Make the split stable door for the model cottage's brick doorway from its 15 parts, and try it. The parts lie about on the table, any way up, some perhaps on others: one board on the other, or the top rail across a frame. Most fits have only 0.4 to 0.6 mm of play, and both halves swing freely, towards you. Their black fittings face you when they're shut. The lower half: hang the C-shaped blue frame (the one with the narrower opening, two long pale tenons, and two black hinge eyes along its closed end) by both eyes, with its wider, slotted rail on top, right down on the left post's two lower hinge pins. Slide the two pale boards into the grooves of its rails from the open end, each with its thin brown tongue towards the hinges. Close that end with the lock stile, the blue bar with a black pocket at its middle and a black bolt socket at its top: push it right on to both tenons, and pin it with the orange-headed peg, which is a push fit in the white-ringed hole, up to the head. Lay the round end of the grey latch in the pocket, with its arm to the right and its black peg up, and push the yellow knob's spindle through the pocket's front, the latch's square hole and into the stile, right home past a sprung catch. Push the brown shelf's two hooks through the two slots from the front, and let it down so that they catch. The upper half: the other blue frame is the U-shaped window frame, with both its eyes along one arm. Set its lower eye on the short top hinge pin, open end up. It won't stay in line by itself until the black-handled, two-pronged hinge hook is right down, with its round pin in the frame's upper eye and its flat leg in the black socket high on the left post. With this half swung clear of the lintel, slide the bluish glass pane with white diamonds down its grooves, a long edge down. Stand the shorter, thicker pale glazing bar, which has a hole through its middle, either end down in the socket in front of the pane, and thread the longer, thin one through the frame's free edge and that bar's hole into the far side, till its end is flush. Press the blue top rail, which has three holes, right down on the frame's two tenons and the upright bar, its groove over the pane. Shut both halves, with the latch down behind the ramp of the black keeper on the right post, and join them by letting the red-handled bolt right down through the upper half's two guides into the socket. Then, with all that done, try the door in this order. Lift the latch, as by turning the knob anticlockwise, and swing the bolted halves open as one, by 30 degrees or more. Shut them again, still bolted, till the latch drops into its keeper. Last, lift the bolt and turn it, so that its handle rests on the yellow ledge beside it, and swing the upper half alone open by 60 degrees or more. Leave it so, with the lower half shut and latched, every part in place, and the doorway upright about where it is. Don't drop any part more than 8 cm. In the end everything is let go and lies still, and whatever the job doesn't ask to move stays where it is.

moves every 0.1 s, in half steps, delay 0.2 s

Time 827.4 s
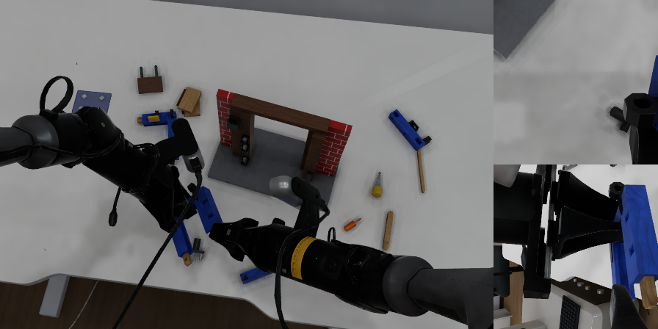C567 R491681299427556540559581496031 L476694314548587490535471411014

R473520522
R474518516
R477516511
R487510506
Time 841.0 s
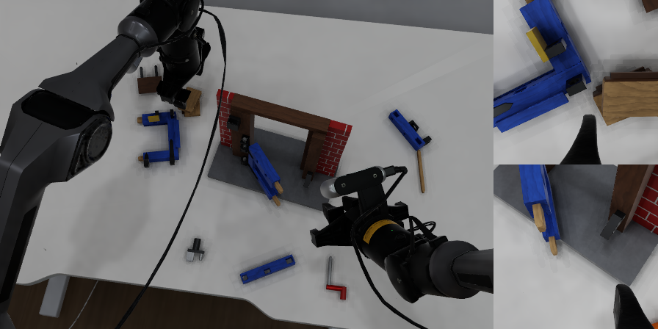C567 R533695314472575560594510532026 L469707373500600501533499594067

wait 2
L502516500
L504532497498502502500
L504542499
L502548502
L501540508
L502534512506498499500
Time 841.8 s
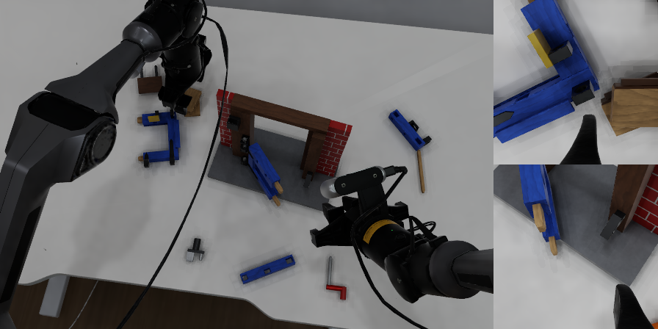C567 R533695314472575560594510532026 L469713371498600498534502594067

L499522508
L499510508
L499506504502500498468
L498504502500500498468
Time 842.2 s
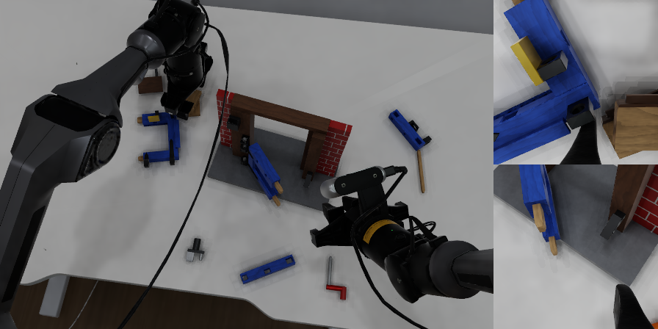C567 R533695314472575560594510532026 L469717372498600500534501594067

L498504502500500498482
L498504502502500498490
L498504502502500500490
L498504500500500500490
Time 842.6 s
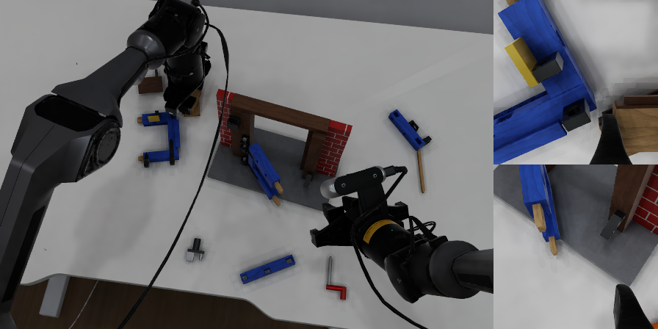C567 R533695314472575560594510532026 L469717373498600501534500594047

hold
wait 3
R477492477498510514500 L500480500
R453486454496520531500 L500456498
R441478427492532547496 L500418486499512496490
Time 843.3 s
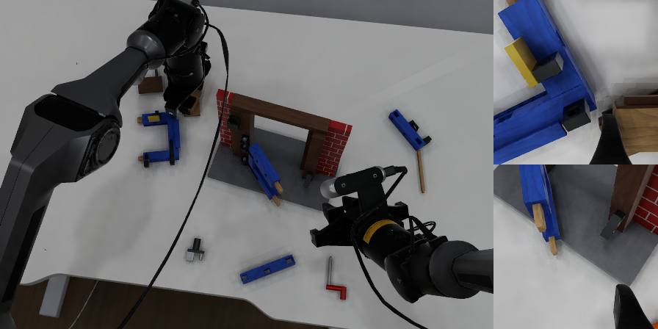C567 R532695314472575560594511531026 L469717373498600501534500594047

R444472415490540556500 L501382476499524492490
R452468416488544558500 L502356455500538488490
R461466421486546560500 L501350437500546484490
R458466441484546561500 L499354421502550484490
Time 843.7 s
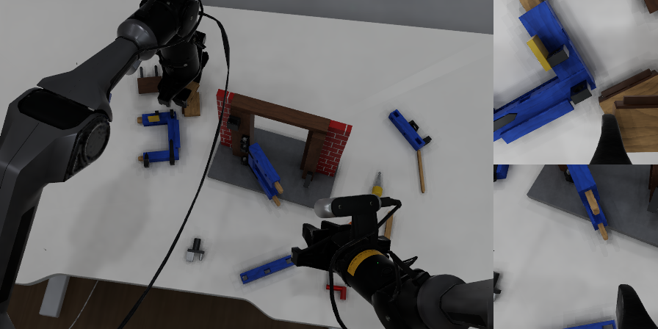C567 R522692301463570562592538512023 L469703370502600502543498590047

R450466457484546561500 L496358414501552482490
R441468466482544559500 L504380398503556477490
R435468471480542559500 L513396387503562475490
R437476481483536553500 L546450381498564468490
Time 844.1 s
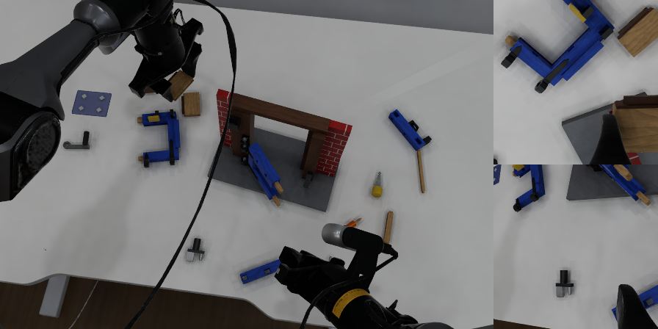C567 R515688292457564564577562490023 L468683359510599500563493577047

R444486488484530545500 L579494382493566463490
R459502508492520527500 L599528381490562459490
R469514524496512513500 L605540380490558459490
R483512523501506504500 L598538379494552456490
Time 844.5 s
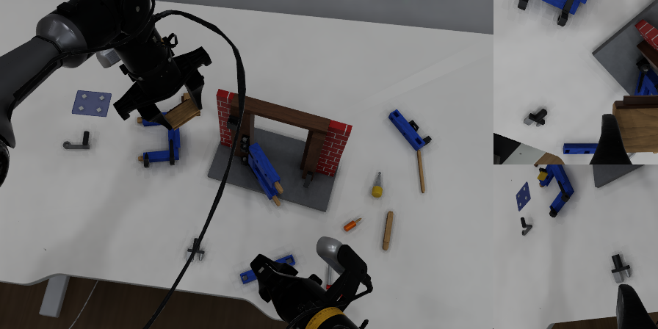C567 R504685288453558566552579468023 L475678338527595488586481548047

R492504513 L592536378496548456490
R499500504 L578536378500544458490
R501498504 L570536377502540459490
R501498504 L552530394504532467490
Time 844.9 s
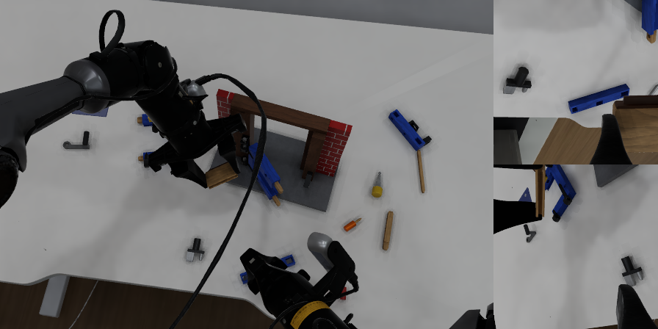C567 R502687290454558567550579465023 L489688318542587473590464525047

R501498504 L538524412506524473490
L525508448505514481490
L515496476504508487490
L511488492503504494490
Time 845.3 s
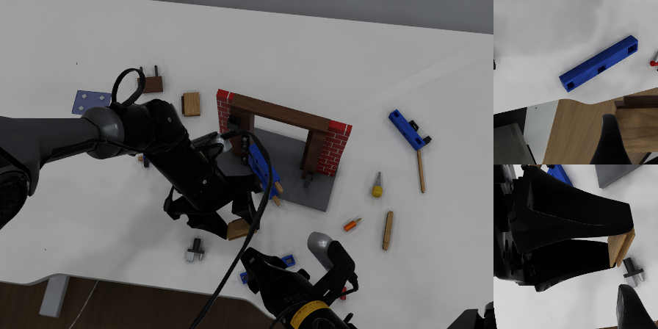C567 R502687291454557568550580466023 L495695303550580468586451512047

L510486497
L510486497
L509486495
L507490495
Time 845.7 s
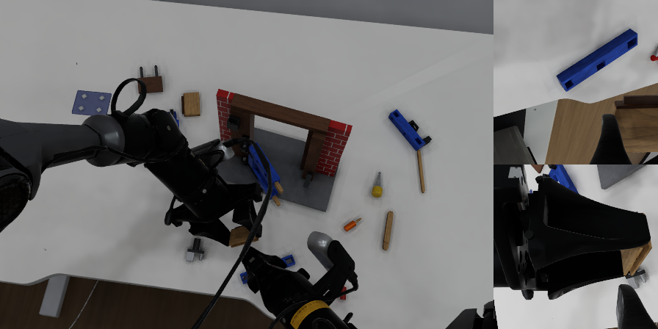C567 R502687291454557568549580467023 L495695303551580469586450511047

L506492497
L504494497
L502496498
hold
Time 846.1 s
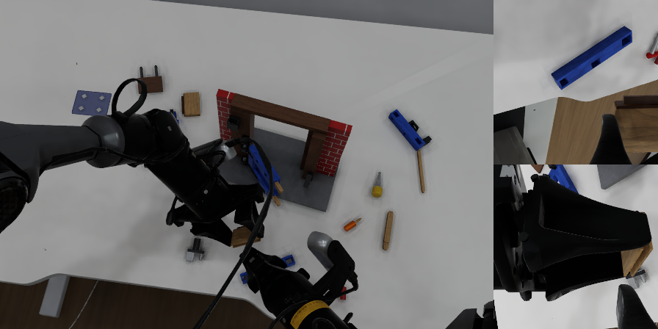C567 R502687291454557568549580467023 L496694302551580469585449510047

hold
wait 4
R493508507
R484516516
R475520526498500502500
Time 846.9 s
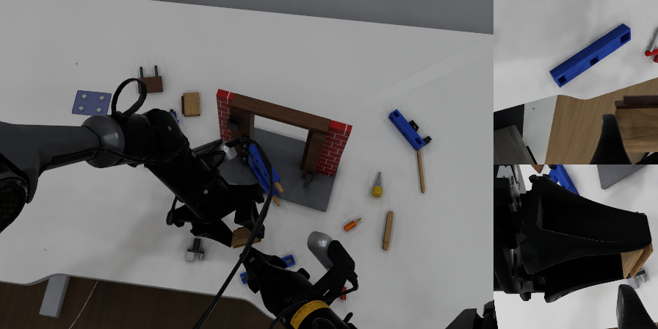C567 R502687291454557568550580467023 L496693302552580468585449510047

R470516530
R472512528
R475510524
R482504515
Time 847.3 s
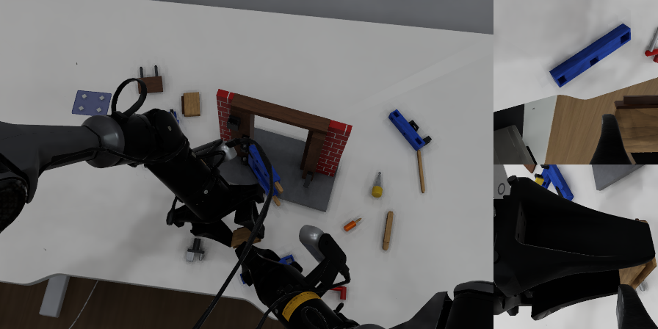C567 R499691294454558567551579465023 L496693302552580468585449510047

R487498510
R491494505501502504477
R491494505501502504477
R494498503500502502491
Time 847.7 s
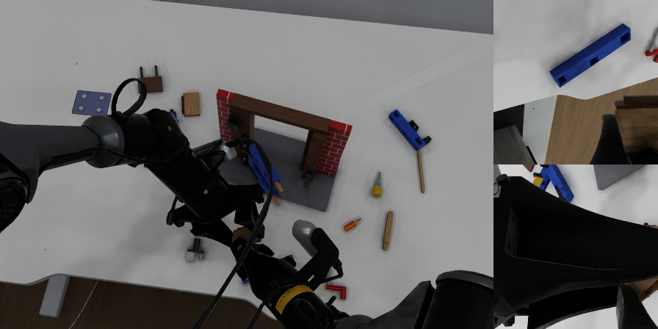C567 R498693296454558567550580466017 L496693302552580468585449510047

R496500501498502500494
R496500501498500500494
R496500499498500500494
hold
hold
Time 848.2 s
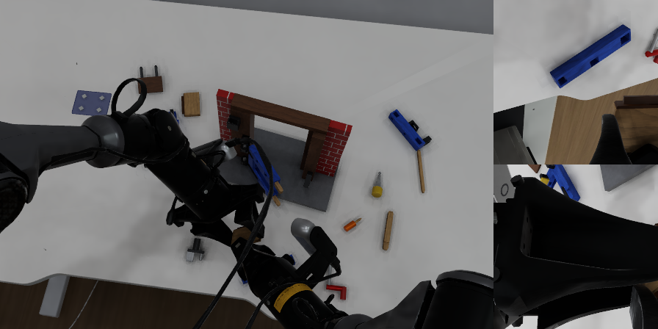C567 R497692297454557568550580466007 L496693302552580469585449510047

hold
hold
hold
R500500500500500500517
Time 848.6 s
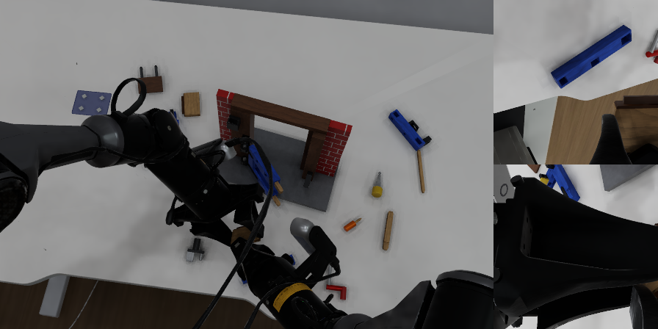C567 R497692297454557568550580466007 L496693302551580469585449510047

R500500500500500500517
R500500500500500500511
L499502504
L499502504
L499502504
